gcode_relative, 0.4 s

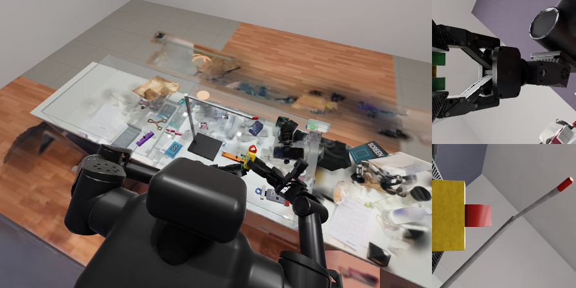R 376 -54 212, 8 94 32, 72 17 -67, 67. L 341 -51 174, 43 -87 25, 73 17 -67, 42. Camera 22 -66 894, 46 21 -86, 41 -91 0

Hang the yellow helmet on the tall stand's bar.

T1 G91 G1 X1.0 Y-0.7 Z-0.8 A0.0 B0.0 C-0.1 S25.5
T2 G91 G1 X0.3 Y0.0 Z-0.3 A0.0 B0.0 C0.0 S0.0
